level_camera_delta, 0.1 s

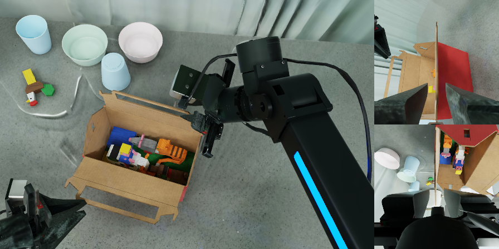R 52 573 281, -59 76 26, -27 12 -96, 25. L -136 635 109, 80 40 44, -14 85 -51, 27. Camera 853, 8 91 40, 100 -8 0

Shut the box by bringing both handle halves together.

R495510502500500500501 L506502506498500500499
